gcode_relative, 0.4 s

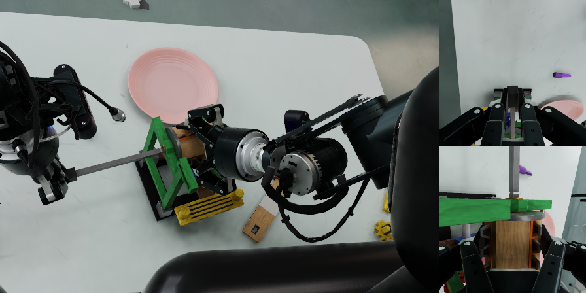R 354 11 159, 51 38 -77, 76 22 61, 63. L 301 213 170, 7 -29 -96, 97 25 0, 16. Camera 3 203 857, 42 -30 -85, -15 -95 27

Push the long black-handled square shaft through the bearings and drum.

T1 G91 G1 X0.0 Y0.0 Z0.0 A0.0 B0.0 C0.0 S44.9
T2 G91 G1 X1.3 Y-2.9 Z-0.1 A0.0 B0.0 C0.0 S0.0
